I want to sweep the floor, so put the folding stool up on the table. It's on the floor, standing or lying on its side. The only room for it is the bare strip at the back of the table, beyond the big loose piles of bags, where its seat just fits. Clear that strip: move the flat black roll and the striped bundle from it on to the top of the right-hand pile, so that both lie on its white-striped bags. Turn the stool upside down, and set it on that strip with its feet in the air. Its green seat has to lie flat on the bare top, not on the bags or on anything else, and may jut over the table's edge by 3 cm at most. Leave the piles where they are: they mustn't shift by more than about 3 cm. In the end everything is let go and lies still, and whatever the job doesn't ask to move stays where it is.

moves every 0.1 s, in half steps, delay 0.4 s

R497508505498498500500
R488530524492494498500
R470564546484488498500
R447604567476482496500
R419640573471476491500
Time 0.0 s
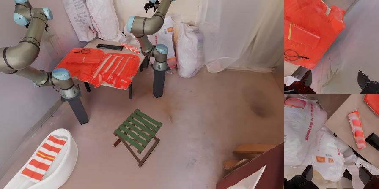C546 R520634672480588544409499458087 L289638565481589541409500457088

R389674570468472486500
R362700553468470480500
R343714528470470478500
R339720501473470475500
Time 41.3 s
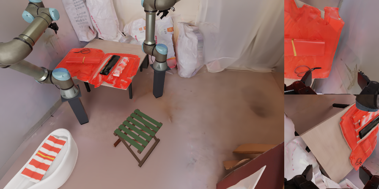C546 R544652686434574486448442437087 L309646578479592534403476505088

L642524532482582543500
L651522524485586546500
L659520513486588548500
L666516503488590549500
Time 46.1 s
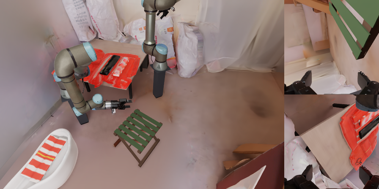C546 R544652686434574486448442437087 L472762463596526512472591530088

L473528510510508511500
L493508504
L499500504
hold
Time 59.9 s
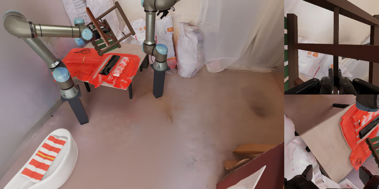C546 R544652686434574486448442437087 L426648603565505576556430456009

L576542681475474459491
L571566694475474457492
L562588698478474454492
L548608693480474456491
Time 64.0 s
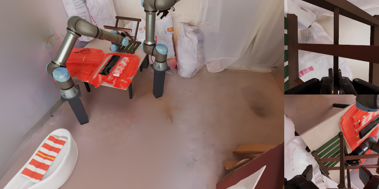C546 R544652686434574486448442437087 L451699688530500595500400500009

L500506500
L500506500
L498506500
L500506500
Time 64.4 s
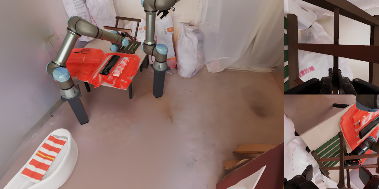C546 R544652686434574486448442437087 L451700688530500595500400500009

L500502500
hold
hold
hold
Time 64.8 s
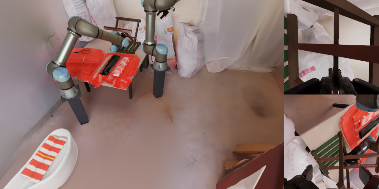C546 R544652686434574486448442437087 L451702688530500595500400500009

L500498500500500500531
L500498500500500500531
L500498500500500500531
L500498500500500500520
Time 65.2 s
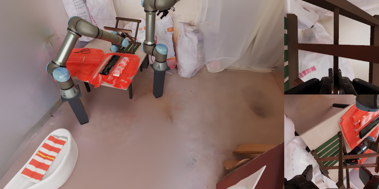C546 R544652686434574486448442437087 L451702688530500595500400500009

L498500500500500500507
hold
hold
hold
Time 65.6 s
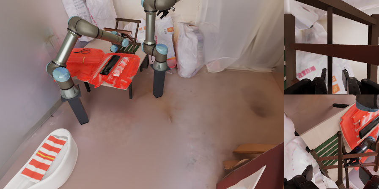C546 R544652686434574486448442437087 L451701688530500595500400500040

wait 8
L500496490
L499488461
L495474419
L488466380
L473462356
L461456347
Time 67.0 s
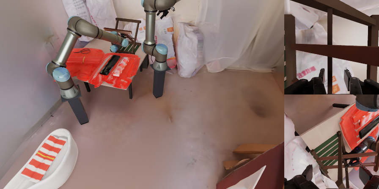C546 R544652686434574486448442437087 L450701686530500595500400500040

L450462348
L442476363
L448486391
L465490430
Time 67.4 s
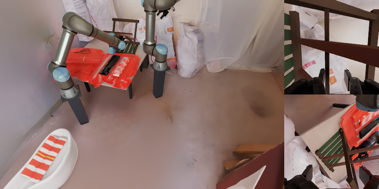C546 R544652686434574486448442437087 L444694658530500595500400500040

L485496468
L498498491
hold
hold
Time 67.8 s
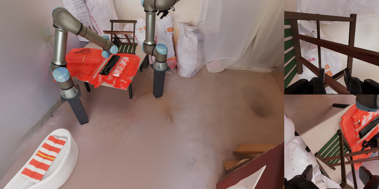C546 R544652686434574486448442437087 L436691641530500595500400500040

hold
L506506510500496500500
L507512520500494500500
L510516529500492500500
L510518529500492500500
L507516530500492500500
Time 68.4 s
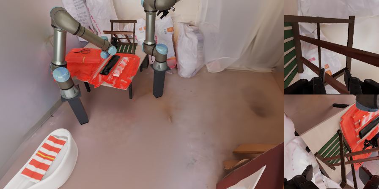C546 R544652686434574486448442437087 L435691640530500595500400499040

L507516530500492500500
L505516530500492500500
L507516530500490500500
L507518530498490500500
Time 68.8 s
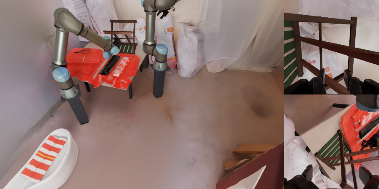C546 R544652686434574486448442437087 L438694645525499597500400499040

L507516530498492500500
L505518530500492500500
L505518530500492500500
L507518530500492500500
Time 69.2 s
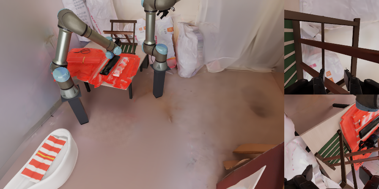C546 R544652686434574486448442437087 L439696651519499598500400500040

L507516530500492500500
L505514530500494500500
L505512532500494500500
L502510533
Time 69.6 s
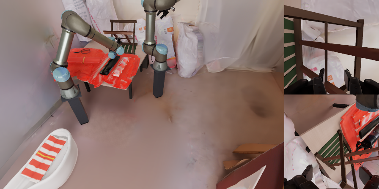C546 R544652686434574486448442437087 L440699655515499599499400500040

L504510534500496502500
L502510533500496502500
L506510534500494502500
L503510532
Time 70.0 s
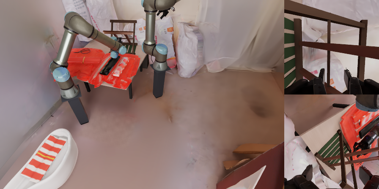C546 R544652686434574486448442437087 L442700661512499599499400499040

L503506532
L500506533
L502504535
L502504535
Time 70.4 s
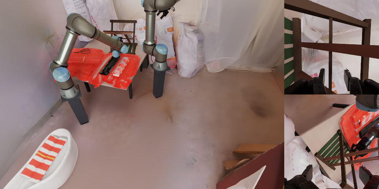C546 R544652686434574486448442437087 L443702667509499600499400499040

L502504535
L502504535
L500504533
L500504527
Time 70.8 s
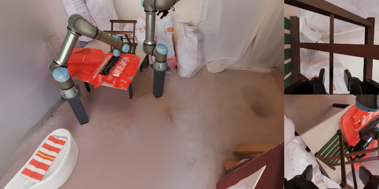C546 R544652686434574486448442437087 L443702672509499600500400499040

L499504522
L499504512500500500460
L499504506500500500460
L500504502500500500461
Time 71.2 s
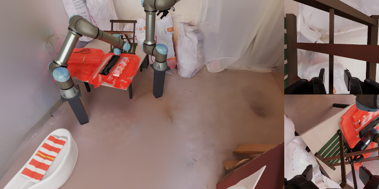C546 R544652686434574486448442437087 L443702678509499600500400499040

L500504502500500500477
L500498502500500500492
L500498502500500500492
L500498502500500500492
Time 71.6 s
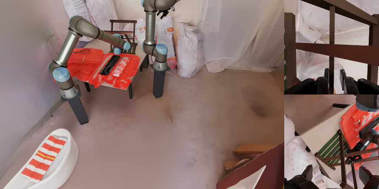C546 R544652686434574486448442437087 L443702679509499600500400499009

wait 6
L507498506500504500492
L513496513500510500492
L518496519500514500492
L514500518500514500492
L513500513500512500492
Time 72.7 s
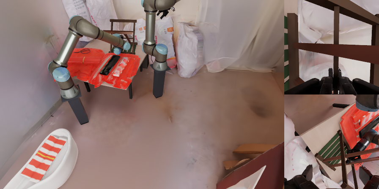C546 R544652686434574486448442437087 L444702680510499599500400499009

L512500511500508502492
L512502511498508501492
L510504511498508501492
L508504510500508500492
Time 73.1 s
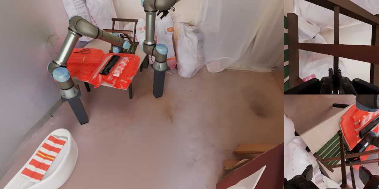C546 R544652686434574486448442437087 L447701683518499598499400499009

L508504508500506500492
L508502508500506500492
L506502508500506500492
L504504507
